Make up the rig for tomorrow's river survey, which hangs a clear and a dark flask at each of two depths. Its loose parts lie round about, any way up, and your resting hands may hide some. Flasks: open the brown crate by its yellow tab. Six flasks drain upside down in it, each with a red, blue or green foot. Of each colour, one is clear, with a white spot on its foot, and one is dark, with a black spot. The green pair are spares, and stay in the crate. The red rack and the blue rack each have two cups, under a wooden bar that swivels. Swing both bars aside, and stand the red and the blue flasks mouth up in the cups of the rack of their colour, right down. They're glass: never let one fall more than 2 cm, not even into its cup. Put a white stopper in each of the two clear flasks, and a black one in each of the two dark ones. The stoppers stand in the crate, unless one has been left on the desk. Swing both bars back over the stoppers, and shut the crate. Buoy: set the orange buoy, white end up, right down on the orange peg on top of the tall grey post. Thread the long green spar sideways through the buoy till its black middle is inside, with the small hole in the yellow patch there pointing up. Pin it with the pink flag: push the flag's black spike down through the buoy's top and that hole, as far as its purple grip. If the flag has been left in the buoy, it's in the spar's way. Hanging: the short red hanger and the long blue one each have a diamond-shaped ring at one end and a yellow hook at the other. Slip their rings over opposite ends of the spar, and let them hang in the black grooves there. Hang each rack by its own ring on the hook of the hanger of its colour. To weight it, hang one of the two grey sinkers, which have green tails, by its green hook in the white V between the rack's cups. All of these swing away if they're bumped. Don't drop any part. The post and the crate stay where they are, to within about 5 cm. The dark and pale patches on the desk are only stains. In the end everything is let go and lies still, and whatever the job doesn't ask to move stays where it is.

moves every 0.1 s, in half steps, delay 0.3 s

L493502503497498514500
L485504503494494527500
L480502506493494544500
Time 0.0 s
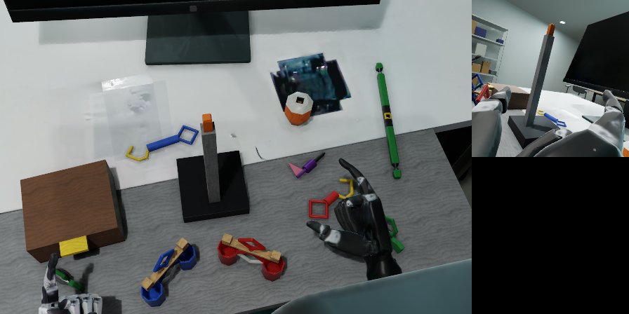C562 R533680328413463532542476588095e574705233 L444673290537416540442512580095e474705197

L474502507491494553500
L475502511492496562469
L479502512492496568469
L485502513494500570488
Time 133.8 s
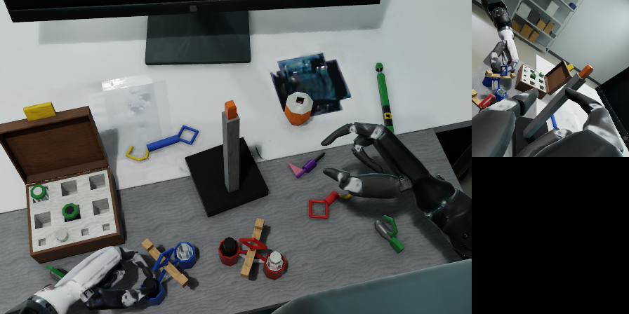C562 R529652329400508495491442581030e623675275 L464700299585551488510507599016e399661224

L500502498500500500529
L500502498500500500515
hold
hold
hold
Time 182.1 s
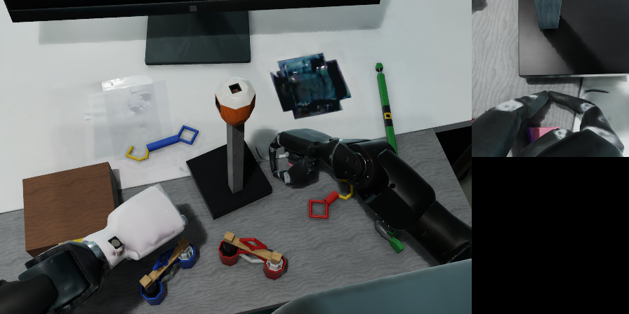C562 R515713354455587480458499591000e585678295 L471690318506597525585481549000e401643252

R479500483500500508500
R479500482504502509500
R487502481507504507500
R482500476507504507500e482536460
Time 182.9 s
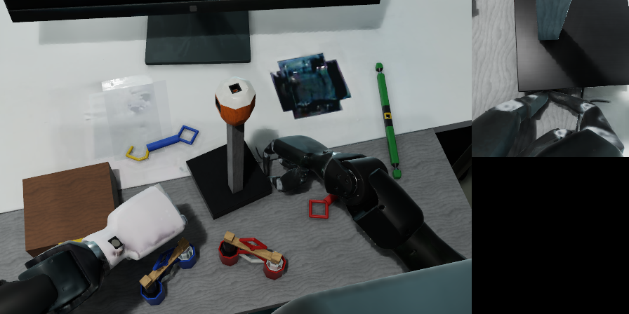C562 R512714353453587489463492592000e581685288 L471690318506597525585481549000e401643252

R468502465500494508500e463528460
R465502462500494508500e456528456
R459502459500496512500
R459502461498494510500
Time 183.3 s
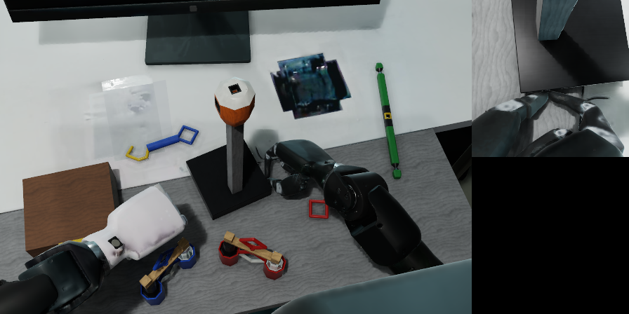C562 R512714352451587497468485593000e578690282 L471690318506597525585481549000e401643252

R457502461498492508500e462518464
R455502458500492508500e455520458
R453502458500492512500
R455502460498490510500
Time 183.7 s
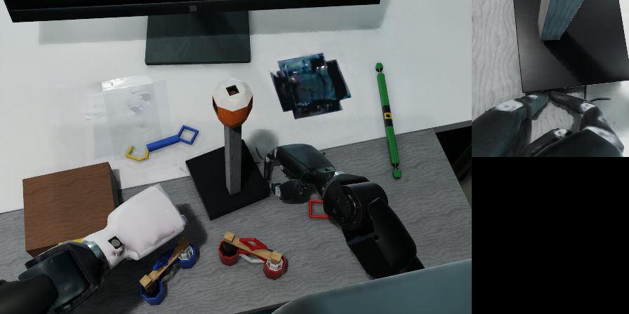C562 R512714351448586501471481594000e574694276 L471690318506597525585481549000e401643252

R460502465497488505500
R463500470495488503500
R463500472495488503500
R463502470495488503500
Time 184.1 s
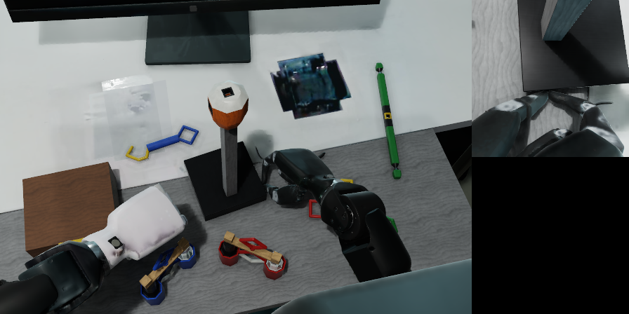C562 R511714349446584504473478594000e570696272 L471690318506597525585481549000e401643252

R465500472497488504500
R465500472497488504500
R465500472497488504500
R475498483497492504500
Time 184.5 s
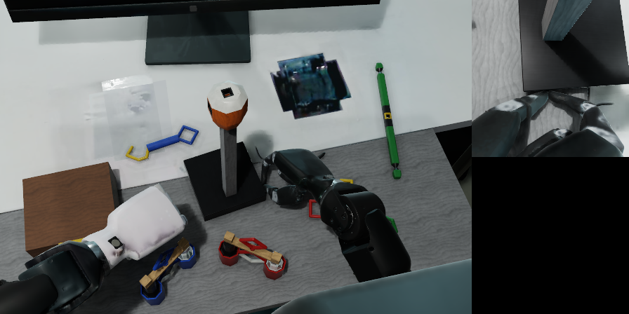C562 R510714349446584504473478594000e570696272 L471690318506597525585481549000e401643252

R486496491500496502500
R495494497500498500500
R504496501500500500500e479502492
R508488502e477502493
R505476503
R513456507
R520442510
R535430519e497488524
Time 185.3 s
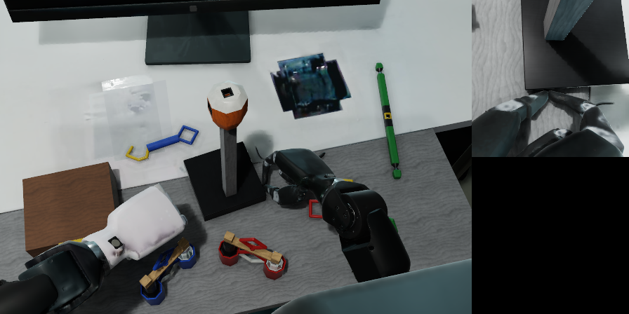C562 R511713348446584502472480594000e568696271 L471690318506597525585481549000e401643252

R548426526e504484529
R550436526
R548448526
R533470519
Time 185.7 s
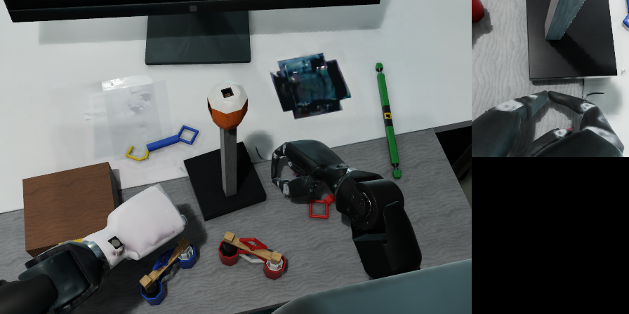C562 R516705349446584501472481594000e568695273 L471690318506597525585481549000e401643252

R516484511
R502494502
R496494499
R498496500
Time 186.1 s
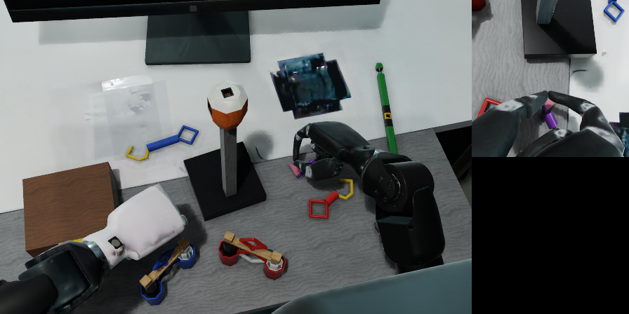C562 R524697353447584503473480594000e572693277 L471690318506597525585481549000e401643252

hold
hold
hold
R514500503510498492500
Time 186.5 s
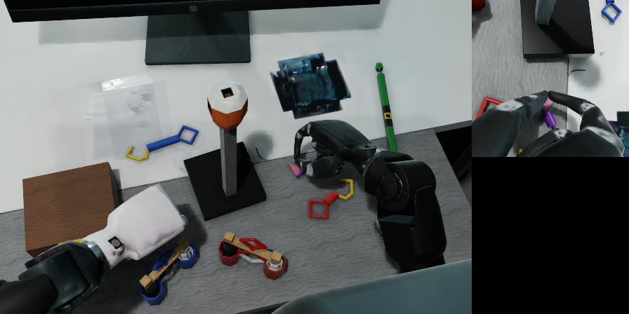C562 R524697353446584503473479594000e572693278 L471690318506597525585481549000e401643252

R527502508520496484500
R547500511531494476530
R565504513537494469530
R573504504542488464520
R574506499542484462505
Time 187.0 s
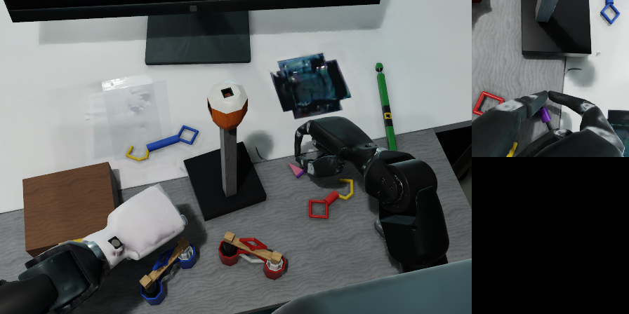C562 R525695354451587509468472591003e575693278 L471690318506597525585481549000e401643252

R576508495541478459500
R579510492539476457500
R589510496538476455500e631462490
R592510498533476456500e638446493
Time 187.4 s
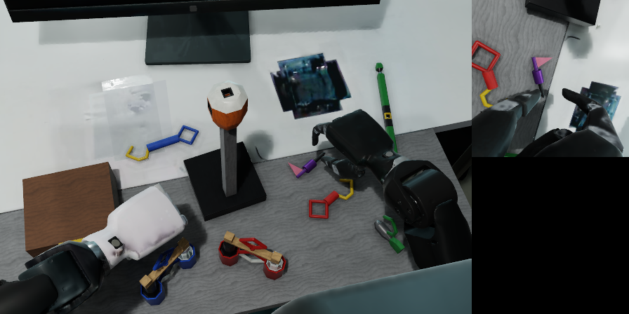C562 R536694355468590531451456575024e588693275 L471690318506597525585481549000e401643252

R600510510532474451500
R600504520535474450500
R589512526530472451500
R579520524526470452500e586414519
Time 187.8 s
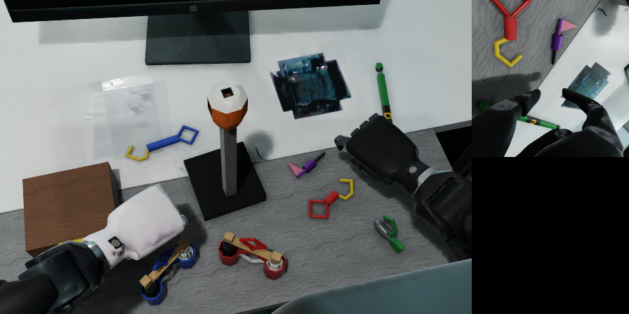C562 R548694354484585551426456551024e608687273 L471690318506597525585481549000e401643252

R573534523522468453500e576408528
R574538525520464451500
R567544530513470458500
R556546528507476467500
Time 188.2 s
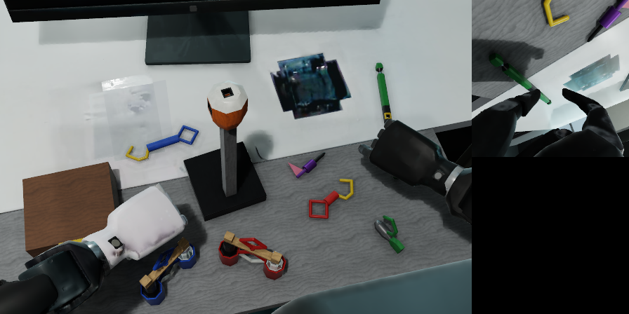C562 R561698356495576565407473524024e623675275 L471690318506597525585481549000e401643252

R535542529504484480500e501460537
R520536533502490488500e490470537
R511516527504496493500
R505500515
